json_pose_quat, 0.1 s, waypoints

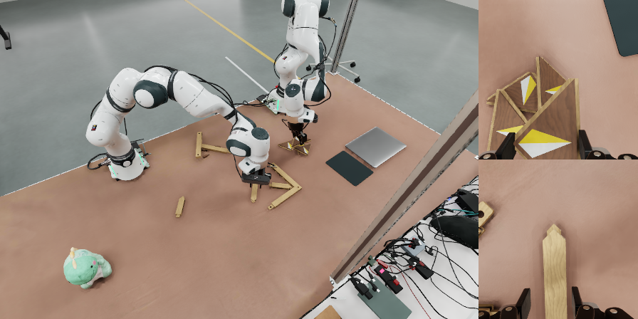R 457 -28 53, 0 1 -100, -64 -77 -1, 45. L 363 316 113, 6 27 -96, 99 -12 3, 65. Camera 1061 -512 1104, -56 36 -75, 53 85 1
{"right": {"position": [0.457, -0.028, 0.053], "rotation": [0.004, -0.940, 0.341, 0.003], "gripper": 0.045}, "left": {"position": [0.363, 0.316, 0.113], "rotation": [0.080, -0.741, -0.657, -0.113], "gripper": 0.065}}

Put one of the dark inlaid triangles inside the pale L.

{"right": {"position": [0.440, -0.068, 0.111], "rotation": [0.001, -0.940, 0.341, -0.001]}, "left": {"position": [0.404, 0.229, 0.116], "rotation": [0.081, -0.721, -0.683, -0.086], "gripper": 0.025}}
